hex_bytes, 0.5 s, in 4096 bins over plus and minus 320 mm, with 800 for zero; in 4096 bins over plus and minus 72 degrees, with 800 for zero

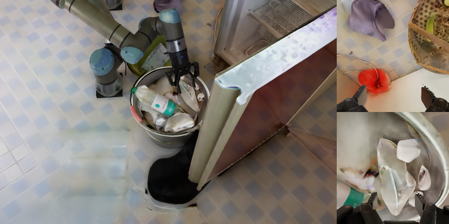R 80 1046 629, 25 78 -58, 91 1 41, 64. L 17 896 1521, 50 87 2, -8 2 100, 87. Camera 1339, 0 90 44, 100 0 0

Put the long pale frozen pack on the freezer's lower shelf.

7FC80388B80380780646D800800800800800800015
